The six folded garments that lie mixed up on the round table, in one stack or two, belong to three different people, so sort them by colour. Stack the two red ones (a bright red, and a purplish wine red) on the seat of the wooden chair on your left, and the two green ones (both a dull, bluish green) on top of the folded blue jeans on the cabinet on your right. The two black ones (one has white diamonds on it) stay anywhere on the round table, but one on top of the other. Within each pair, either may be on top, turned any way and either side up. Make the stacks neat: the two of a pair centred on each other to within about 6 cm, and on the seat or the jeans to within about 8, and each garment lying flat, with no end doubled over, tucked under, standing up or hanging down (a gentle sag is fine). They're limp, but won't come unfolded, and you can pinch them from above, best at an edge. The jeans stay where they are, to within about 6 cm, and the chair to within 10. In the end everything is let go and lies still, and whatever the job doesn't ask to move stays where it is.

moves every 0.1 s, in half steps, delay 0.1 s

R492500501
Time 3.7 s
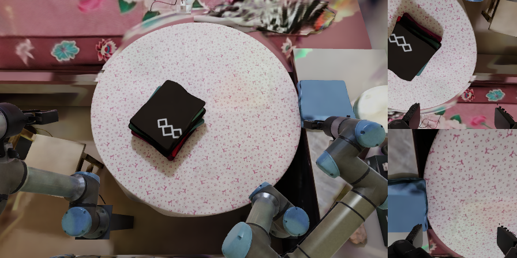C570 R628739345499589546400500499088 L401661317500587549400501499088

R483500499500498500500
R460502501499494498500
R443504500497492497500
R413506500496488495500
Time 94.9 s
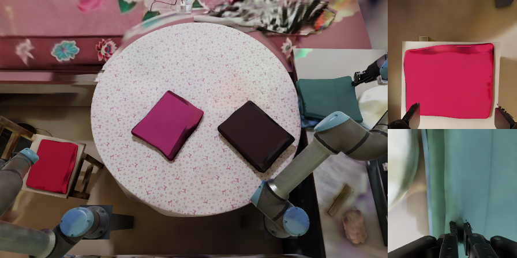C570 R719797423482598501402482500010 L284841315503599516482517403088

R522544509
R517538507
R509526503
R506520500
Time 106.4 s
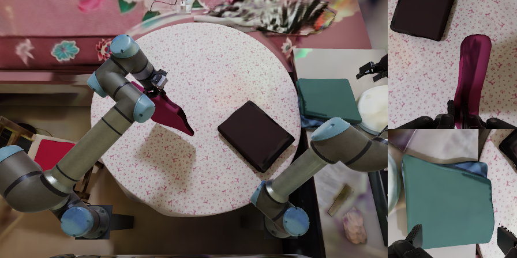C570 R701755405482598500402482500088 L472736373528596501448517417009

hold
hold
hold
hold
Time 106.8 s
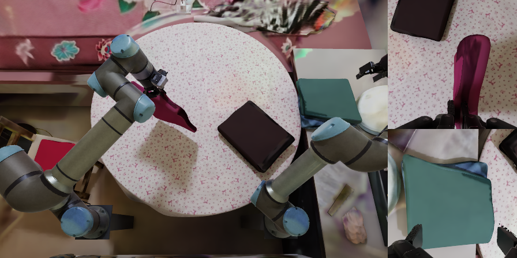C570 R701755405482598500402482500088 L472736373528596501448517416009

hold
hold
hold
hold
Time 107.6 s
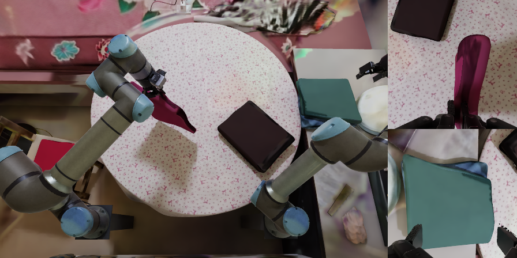C570 R701755405482598500402482500088 L471736373529596501448517416009

L433500508500496500492
L423498509
L400500510500494500492
L387500510
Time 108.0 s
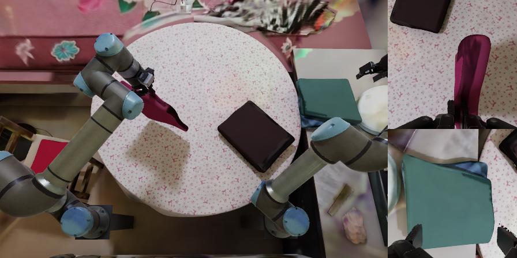C570 R701755405482598500402482500088 L459736375529596502450517415009

L365500514500492500492
L355500515500494500492
L344500519500492500492
L339500518500492500492
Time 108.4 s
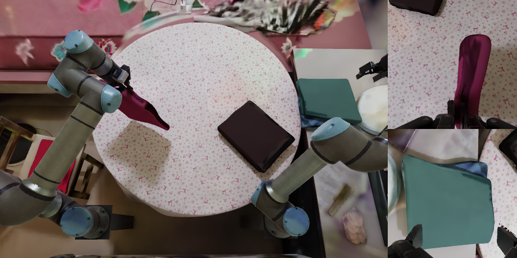C570 R701755405482598500402482500088 L434737378529596503453517413009

L337500519500492500492
L337502517500492500492
L337502519500492500492
L337502519498492501492
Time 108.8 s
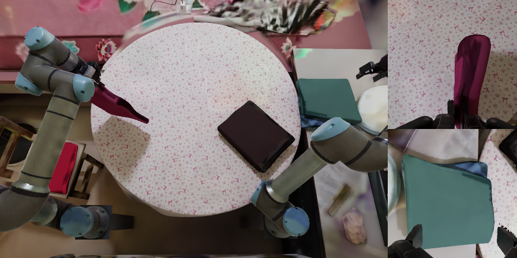C570 R701755405482598500402482500088 L404737381529596504458517411009

L338502521498492501492
L340502520500492500492
L338504521500492500492
L337502519500492500492
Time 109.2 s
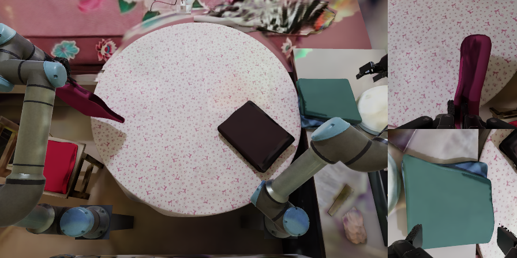C570 R701755405482598500402482500088 L371737386529596506463517408009

L340504520500492500492
L342506519500492500492
L354520517500492500492
L364532516500492500492
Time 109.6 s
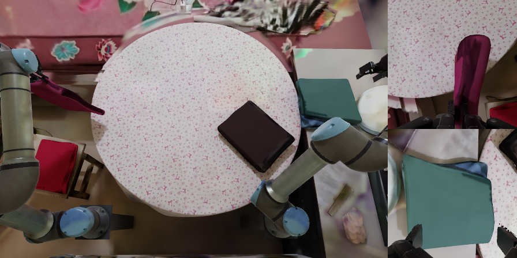C570 R701755405482598500402482500088 L345738389528596507468517407009

L382552514500492500492
L391564514500492500492
L411586511498492501492
L420600508498492501492
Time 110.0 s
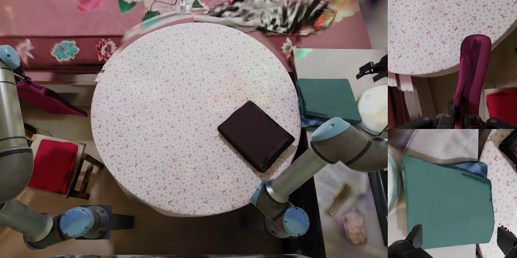C570 R701755405482598500402482500088 L323747392528596509473517405009

L441620505498494501492
L449632505500494500492
L465648503500492500492
L471656501500492500492
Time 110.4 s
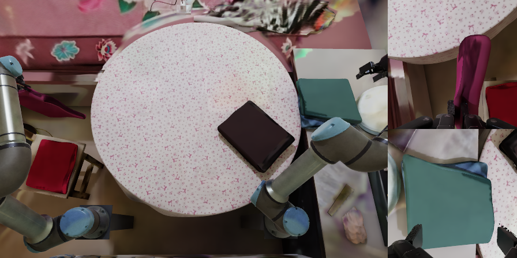C570 R701755405482598500402482500088 L312769393527596510477517404009

L480660496499492498492
L479658494499492498492
L479648482499492498492
L477640470498494501492
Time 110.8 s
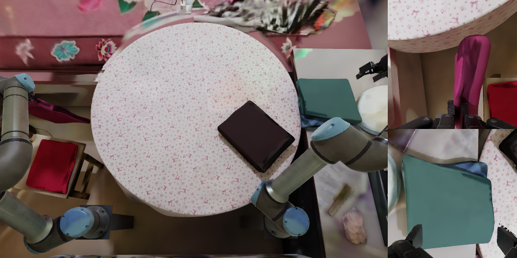C570 R701755405482598500402482500088 L307802392527596512483517403009

L477626451498496501492
L476620442500496500492
L477606425
L478598415500496500492
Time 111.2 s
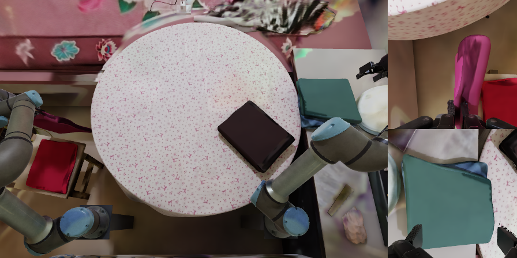C570 R701755405482598500402482500088 L303821384527596512485517403009

L478586398
L477580387499498504492
L476574377500500506492
L475570375501500508492
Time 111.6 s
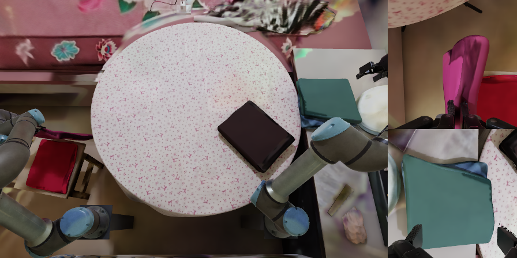C570 R701755405482598500402482500088 L299838365525596513486516402009

L476572377501500510492
L478574379503500514492
L479576381503500516492
L477580381503500516492
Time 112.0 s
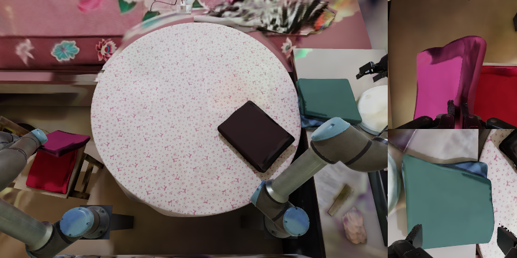C570 R701755405482598500402482500088 L295851343518597514485517403009

L478586385503500514492
L480588389503500514492
L482590396502500512492
L483590400501500510492
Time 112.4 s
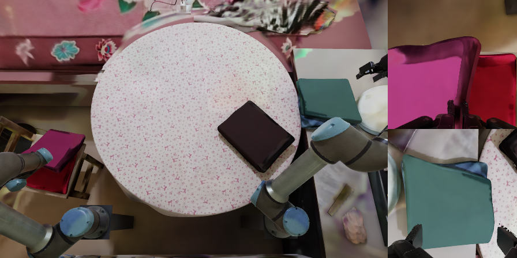C570 R701755405482598500402482500088 L290869320508598516483518403009

L485588410501500508492
L487586416500500506492
L490578432
L492570439
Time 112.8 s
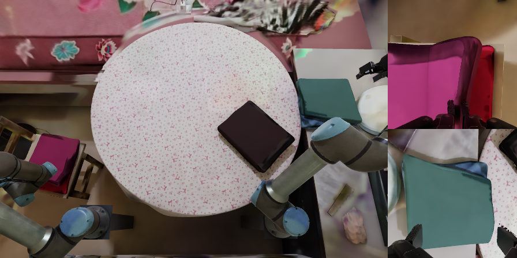C570 R701755405482598500402482500088 L287882307504598517483518403009

L495558453
L495552461
L498540475
L498534482
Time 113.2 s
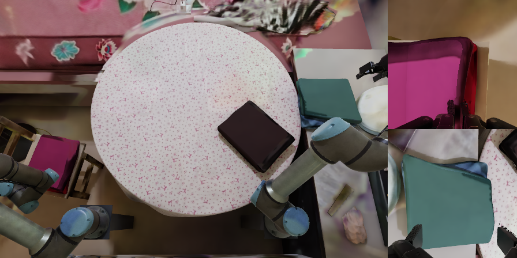C570 R701755405482598500402482500088 L286894298504598517483517403009

L501522489
L502516493
L501504497500502500522
L502500499500502500522
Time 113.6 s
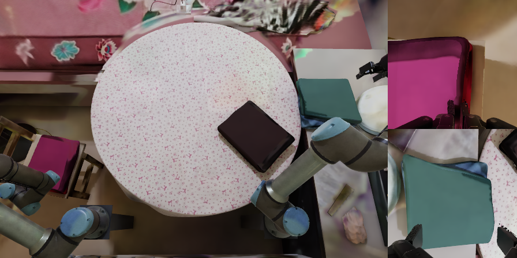C570 R701755405482598500402482500088 L286897297504598517482517403009

L502498499500500500522
L502498499500500500512
hold
hold
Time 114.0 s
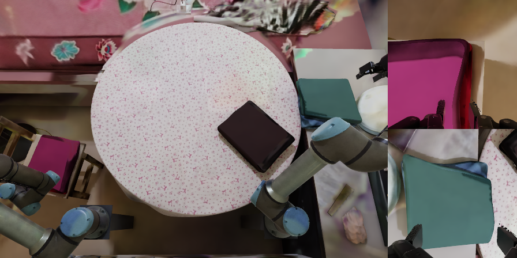C570 R701755405482598500402482500088 L286897297504598517482517403031

hold
hold
hold
L500492500500500500540
L500482500500500500540
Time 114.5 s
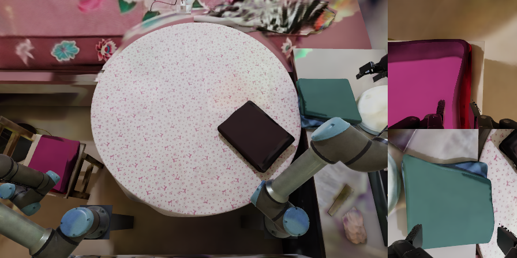C570 R701755405482598500402482500088 L286897296504598517482517403032

L499458503500500500540
L497442505500500500540
L497414516500500500530
L499398522500500500517
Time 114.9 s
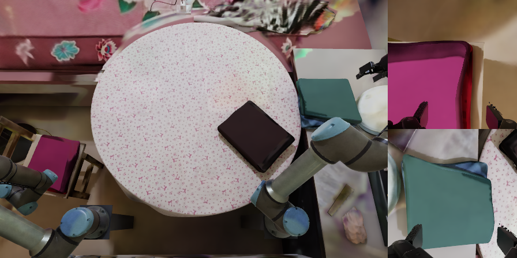C570 R701755405482598500402482500088 L286887297504598517482517403084

L496370533
L496358537
L493348549
L493350555
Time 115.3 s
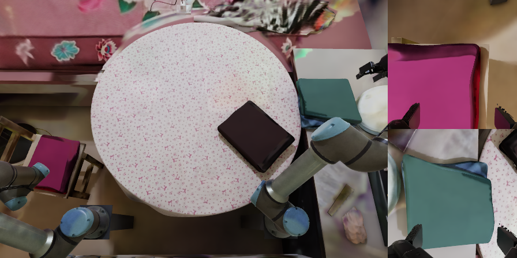C570 R701755405482598500402482500088 L286862304504599517482517403088

L491366554
L493380549
L494408538
L496422533
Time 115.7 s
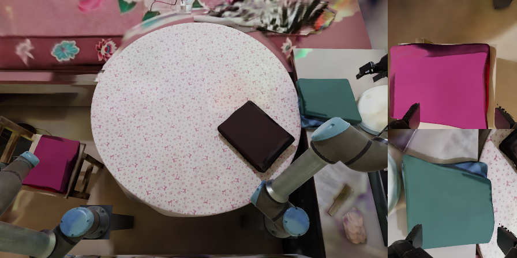C570 R701755405482598500402482500088 L284841312504598517482517403088

L496452520
L497466516
L498486507
L499492504
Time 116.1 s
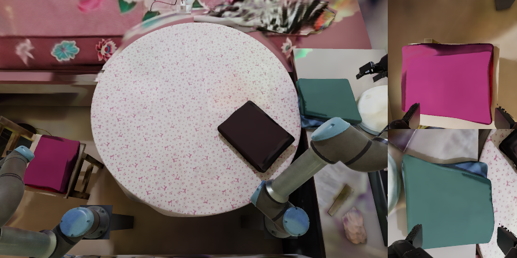C570 R701755405482598500402482500088 L284832316504598517482517403088

hold
hold
hold
hold
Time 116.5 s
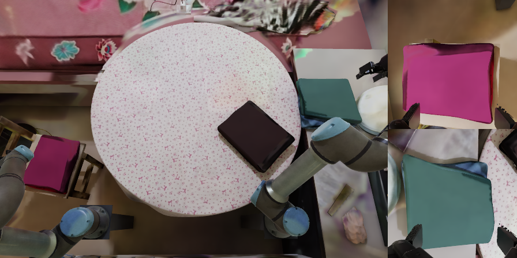C570 R701755405482598500402482500088 L284832316504598517482517403088

hold
hold
hold
hold
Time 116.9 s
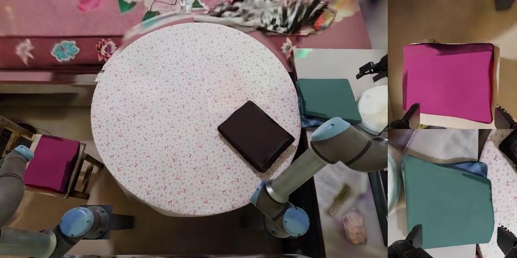C570 R701755405482598500402482500088 L284832316504598517482517403088

hold
hold
hold
hold
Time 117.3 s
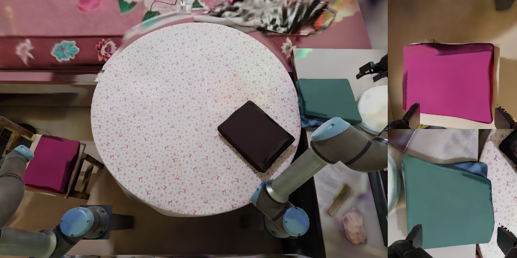C570 R701755405482598500402482500088 L284832316504598517482517403088

done
